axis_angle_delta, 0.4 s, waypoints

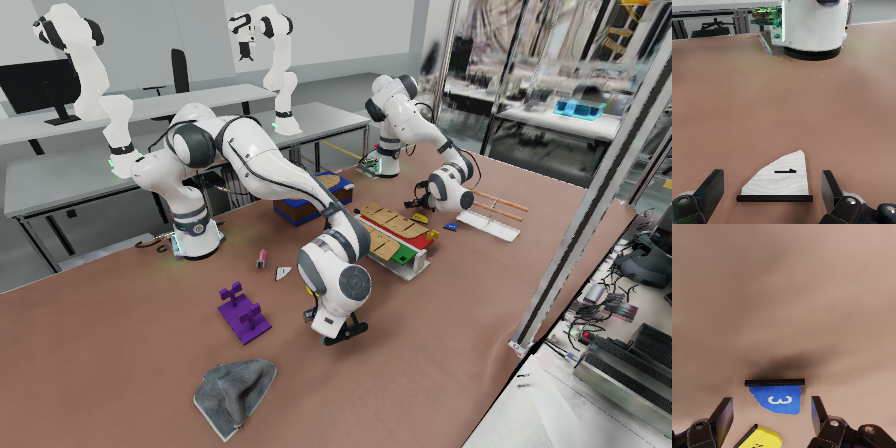R 561 -364 30, -52 13 -84, -25 -97 0, 66. L 321 352 26, -83 25 -50, 29 96 0, 78. Camera 1050 -716 775, -63 52 -58, 64 77 0

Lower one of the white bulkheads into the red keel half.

right position: 0.0 -0.1 0.0; gripper: 6.6
left position: 0.0 0.1 -1.6; rotation: -0.75 -0.56 0.34 0.5; gripper: 7.8
